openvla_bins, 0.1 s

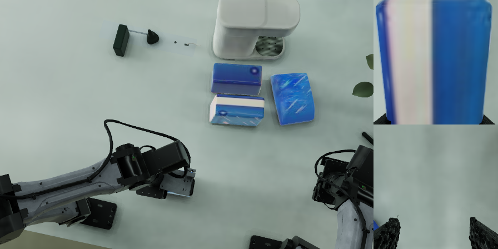R 351 134 999, 2 -5 100, -24 97 5, 63. L -60 140 985, 21 25 94, -20 96 -21, 50. Camera 1072, 0 -22 -98

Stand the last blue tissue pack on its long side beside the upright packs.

128 128 128 128 128 128 169 127 128 126 128 127 126 24
